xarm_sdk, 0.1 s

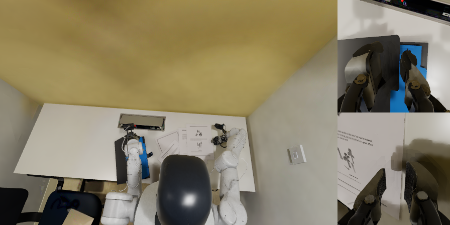R 479 -306 17, 0 53 -85, 7 -85 -52, 22. L 438 319 162, 59 28 -76, 29 -95 -12, 20. Camera 75 31 1362, 43 3 -90, 7 -100 0
right.set_servo_cartesian([478.6, -306.3, 16.9, -148.4, -1.8, 3.4])
right.set_gripper_position(156)
left.set_servo_cartesian([437.8, 318.9, 162.5, -171.1, -39.8, 11.3])
left.set_gripper_position(139)

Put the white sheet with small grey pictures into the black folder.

right.set_servo_cartesian([476.0, -304.2, 9.4, -148.3, -1.3, 3.9])
right.set_gripper_position(60)
left.set_servo_cartesian([437.7, 318.8, 162.2, -171.0, -39.7, 11.3])
left.set_gripper_position(120)
